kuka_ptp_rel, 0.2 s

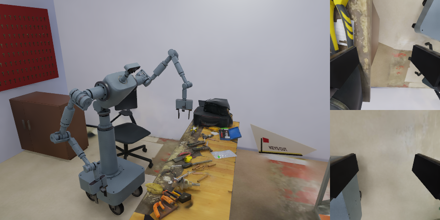R joints 115 -76 -87 -78 16 52 -7, 311 -421 -415, 11 -2 -99, 2 -100 2, 88. L joints -99 69 88 -108 31 -37 -123, 634 381 94, 0 1 -100, -94 -33 -1, 88. Base. Camera 1503 -1336 867, -50 80 -34, 85 53 0

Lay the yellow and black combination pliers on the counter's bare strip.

L: GRIP(86.8)
SET_base({forward 9.1, left 0.3, turn_left -0.48})
